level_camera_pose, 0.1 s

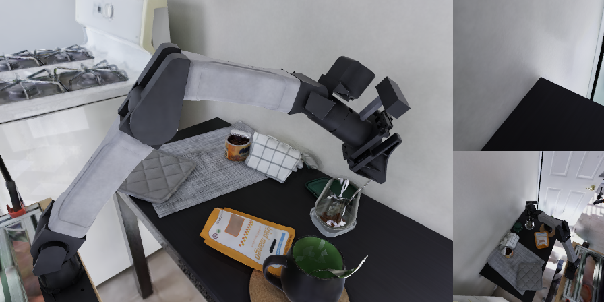R 314 335 458, 85 51 -15, -23 11 -97, 44. Camera 510, 1 54 84, 100 -2 0
R579584365585551485477511403044

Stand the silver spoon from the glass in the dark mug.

R579586362584552485476510403043
